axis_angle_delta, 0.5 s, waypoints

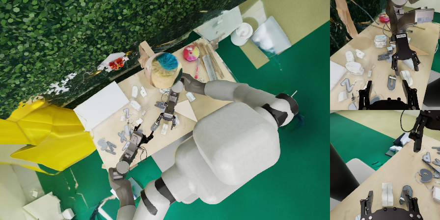R 214 57 63, -52 64 -57, 77 63 0, 70. L 248 161 151, 40 -75 -53, -88 -47 0, 70. Camera 102 138 1341, 15 -10 -98, -56 -83 0

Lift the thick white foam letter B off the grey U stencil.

right position: -0.2 0.1 -3.3; rotation: 0.01 0.30 -0.95 0.9; gripper: 4.2
left rotation: 0.11 -0.99 0.06 0.1
